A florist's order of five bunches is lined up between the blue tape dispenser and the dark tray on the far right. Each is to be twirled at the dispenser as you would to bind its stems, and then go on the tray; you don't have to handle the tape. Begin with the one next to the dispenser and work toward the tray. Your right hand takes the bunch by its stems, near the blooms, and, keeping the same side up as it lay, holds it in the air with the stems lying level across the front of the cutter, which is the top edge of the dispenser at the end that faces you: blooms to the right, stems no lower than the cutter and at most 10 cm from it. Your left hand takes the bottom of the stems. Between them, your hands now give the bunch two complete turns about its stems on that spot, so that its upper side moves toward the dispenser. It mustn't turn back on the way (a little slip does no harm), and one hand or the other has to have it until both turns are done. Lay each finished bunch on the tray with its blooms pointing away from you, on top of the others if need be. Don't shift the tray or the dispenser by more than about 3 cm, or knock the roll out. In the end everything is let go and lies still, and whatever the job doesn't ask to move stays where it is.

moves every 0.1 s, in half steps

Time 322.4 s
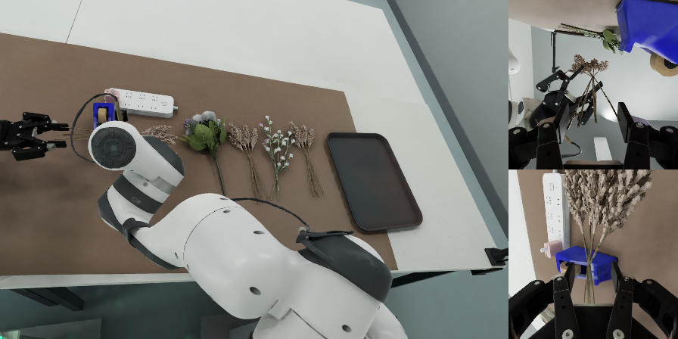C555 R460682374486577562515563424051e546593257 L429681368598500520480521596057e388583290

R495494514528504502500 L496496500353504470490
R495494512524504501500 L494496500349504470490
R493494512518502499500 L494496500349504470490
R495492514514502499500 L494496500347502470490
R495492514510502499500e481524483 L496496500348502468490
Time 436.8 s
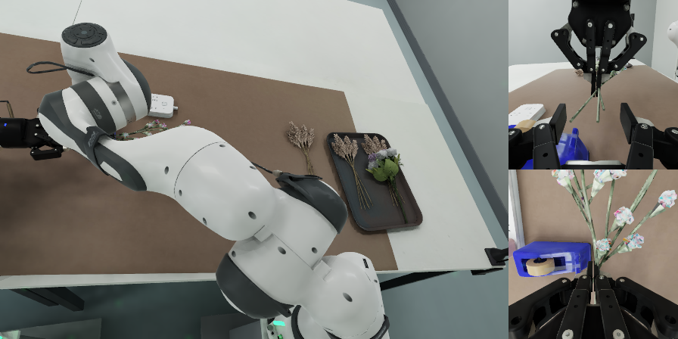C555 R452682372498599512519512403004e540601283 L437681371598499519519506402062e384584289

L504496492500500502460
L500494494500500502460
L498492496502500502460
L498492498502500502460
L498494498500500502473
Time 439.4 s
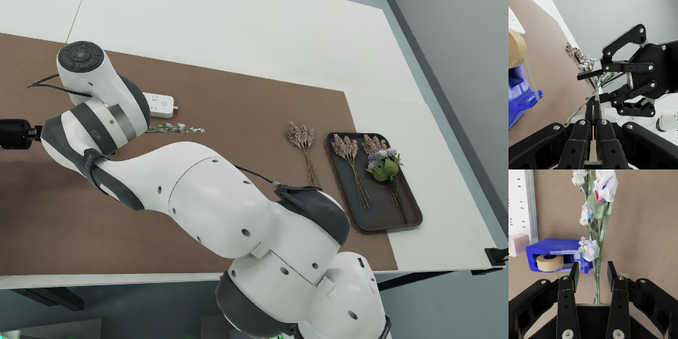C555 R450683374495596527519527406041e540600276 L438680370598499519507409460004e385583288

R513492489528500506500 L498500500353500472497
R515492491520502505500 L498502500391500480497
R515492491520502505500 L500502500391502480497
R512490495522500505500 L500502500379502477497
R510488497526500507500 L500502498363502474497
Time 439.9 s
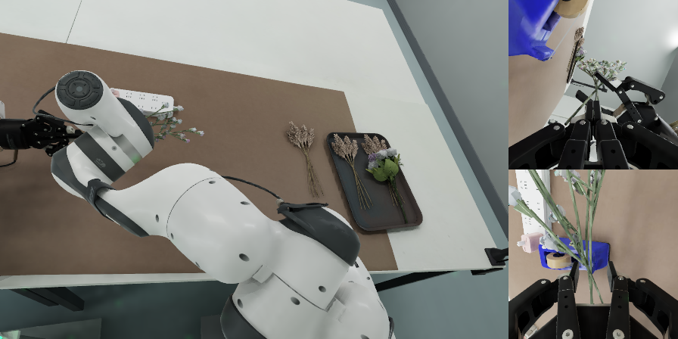C555 R451683375493590542518543411041e541598268 L438680370598499520491408538004e385583288

R508490492528500508500 L500502498355502472497
R509492490528500508500 L500502498351502472497
R508494492530500508500 L500502498349502472497
R506496496530500506500 L500502498349502472497
R506496502532500506500 L500502498349502472497
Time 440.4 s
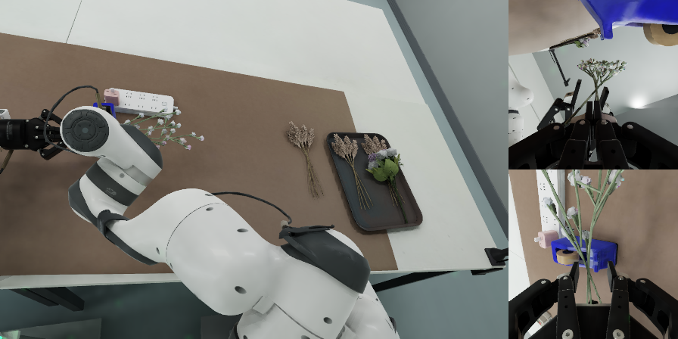C555 R451682373488581557516558420041e542597260 L438680370598499520480479596004e385583288

R504498506532500504500 L500500498353502472497
R502498508524502503500 L500500500391502478497
R500498508524502501500 L500500500391502478497
R497496510522502501500 L500500500379502475497
R497494510520500501500 L500500500363502472497
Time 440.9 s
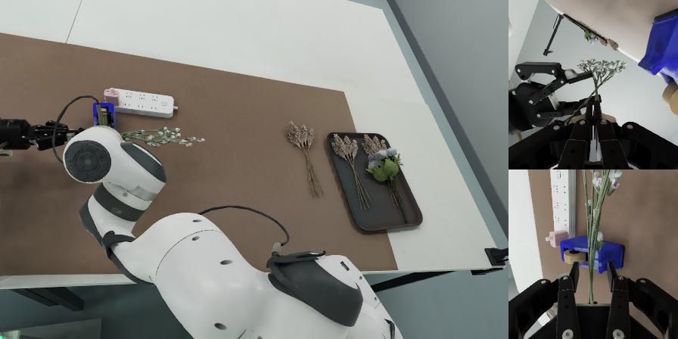C555 R452682373487573567514568428041e540600253 L438680370598500520483557580004e385583288

R498496508516500501500 L500500500355502470497
R498496506512500501500 L500500500351502470497
R498496506508500500500 L500498500351502470497
R498496504 L500498500350502468497
R498496504 L500498500350502468497
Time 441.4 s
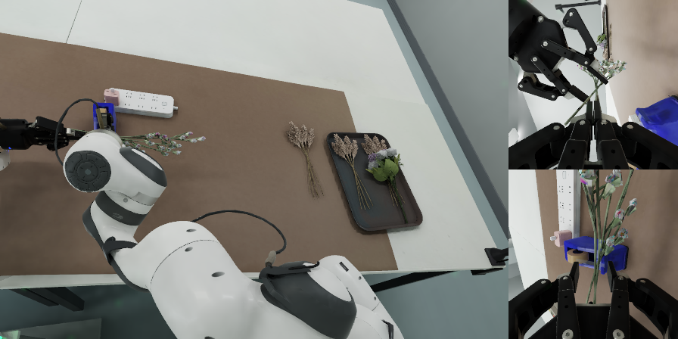C555 R452682374486570570514571431041e539602250 L438680370598501520498600509004e385583288

R500496504e493512490 L500498500350502468497
R500498502e493512488 L500500500369502473497
L500500500389502476497
R498504498 L500500502427502484497
R498504498 L500500502459500490497
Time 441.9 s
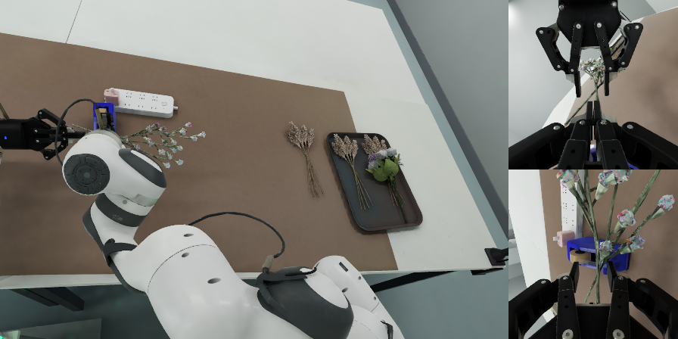C555 R452681374486568572513573433041e539604249 L438680370598500519513574434004e386583288

L500500502478500495497
L500500502488500495497
L500500502492500498497
L500500502494500498497
hold
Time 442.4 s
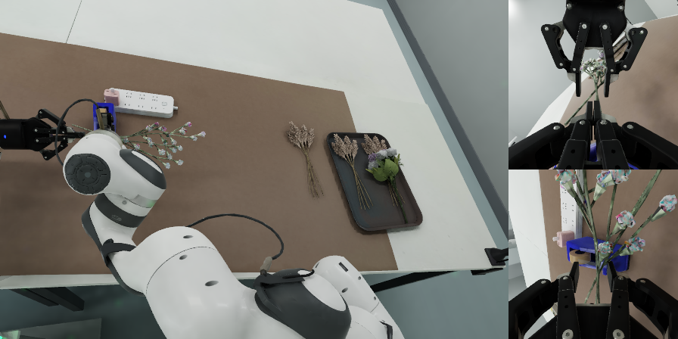C555 R452681374486568572513573433041e538604249 L438680370598500519514570430004e386583288

hold
R498500498498500500460
R498500498498500500460 L500500502498500498497
R498500498498500500460
R498500498498500500475
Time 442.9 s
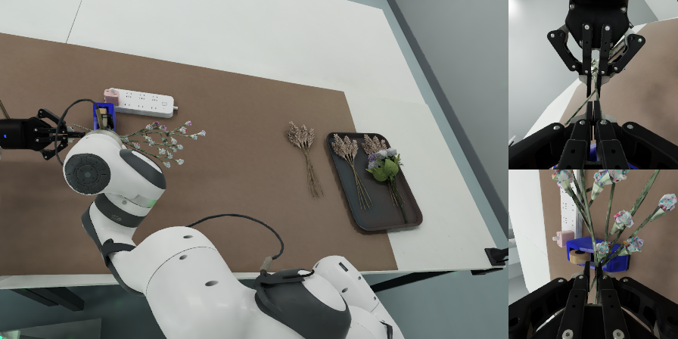C555 R452681374486569572514573433011e538604249 L438680370598500520514569429004e386583288

R498500498498500500489
hold
hold
hold
hold
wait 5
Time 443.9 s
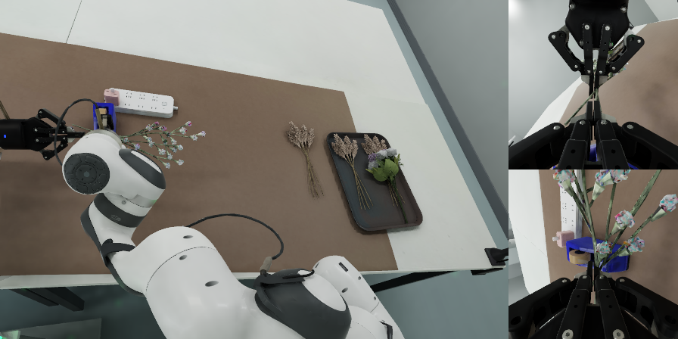C555 R452681374487569571514573433004e538604249 L438680370598499520515569429004e386583288

hold
hold
L500502502500500500540
L500502502502500500540
L490502501502500502540
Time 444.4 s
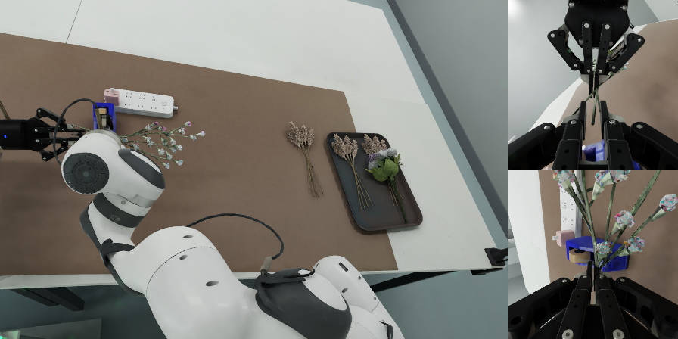C555 R451681374486569571514572432004e538604249 L438680370598499520515569429025e386583288

L482502499504500502540
R504504504492500498496 L462502494526500505531
R506506504484500495496 L445502487549502511517
R504504502470500494496 L427502480589502519505
R502500500458500494496 L415504473619504527500
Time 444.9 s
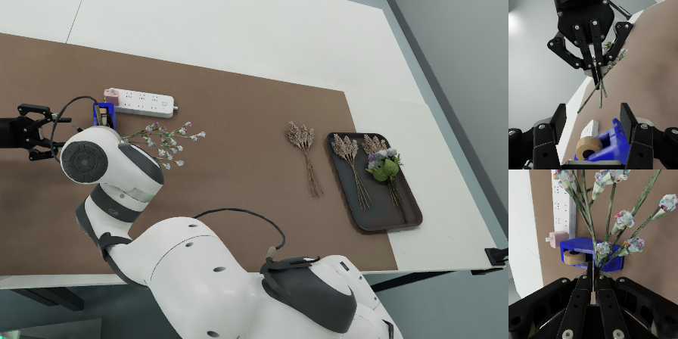C555 R452682373488575565515566426004e540601254 L430680370598499522512586451062e384584289

R500496500448500493496 L415504471637506530500
R498494498444500493496 L421502472644506532500
R498496498444500491496 L437502475648506532500
R498502498447500489496 L453502477648506532500
R500512500449500487496 L473502480650506534500
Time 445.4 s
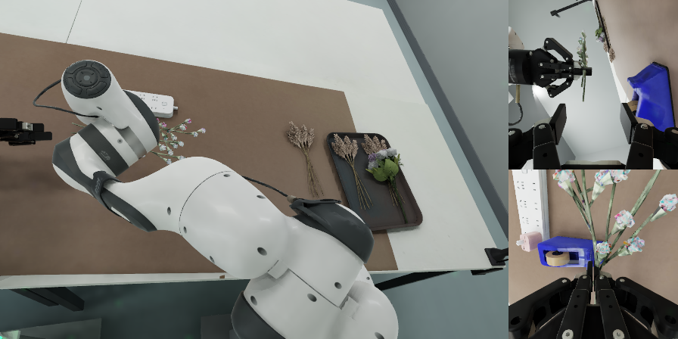C555 R452679372492594533519534408004e544595271 L418680368597499523492591540062e379585289

R500522502451502487496 L487502483650506534500
R500532504451502485496 L495502484650506534500
R500538508453504483496 L497500482646506534500
R497548514469504482496 L497500482607508526500
R495556518477504483496 L497500482609506526500
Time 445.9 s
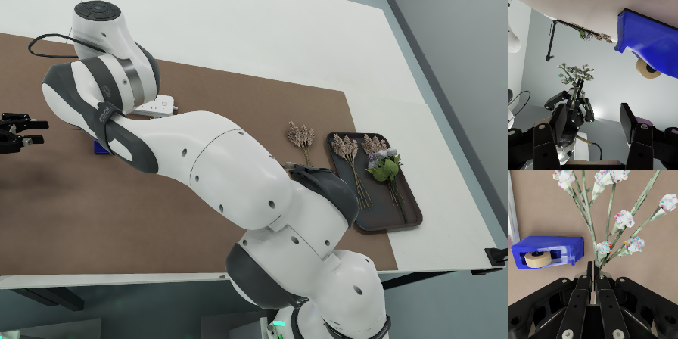C555 R453674370494600501521502402004e543599286 L417680368597498522479526594062e379585289

R493564514479504483496 L497500484619506529500
R517562515485504483496 L497500482638506532500
R543558524493504486496 L497502482644506534500
R588552537499504488496 L499502482648506536500
R626544539499506490496 L499502482650506536500
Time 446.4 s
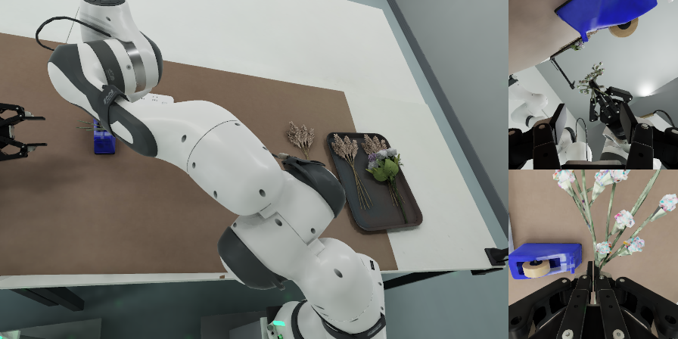C555 R457676374498600493522494403004e543603292 L417680368597498522481441579062e378585289

R666534549501504490496 L499502482652504536500
R691526557500500492496 L499502482646504536500
R648528532503500490496 L499504482609504528500
R648530532502492492496 L499504482609504528500
R654534540506486492496e562450493 L499504482619504531500
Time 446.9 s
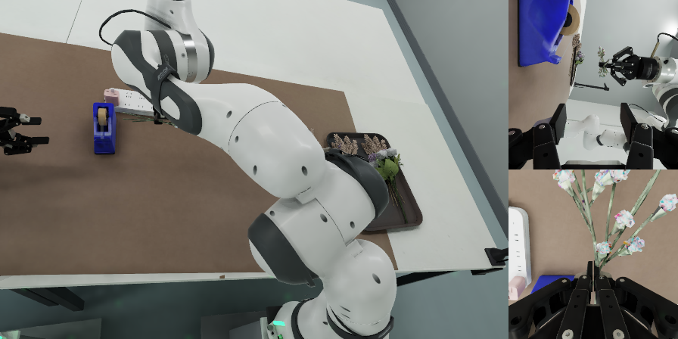C555 R483673385497600493527494404004e553593292 L417680368598497522495401509062e378585288

R675540560508474492496e568452500 L499506482636504534500
R690540571508468494496 L499506482644504536500
R696538571508460496496 L499506482648504536526
R697538569510456497496 L499506482648504536526
R695538561512450497496 L499508482646504536525
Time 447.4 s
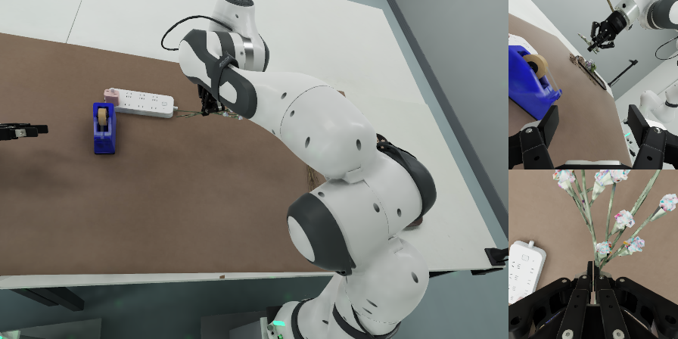C555 R511673399496600497548500413004e565586294 L417679368598497522513427433077e378585288

R640540534508466494496 L499508482607504528512
R638540532508464496496 L499508482607504528500
R649538530510456497496 L499508482599504525500
R678538540512444497496 L499508482597504525500
R701536531512440497496 L499508482565504520500
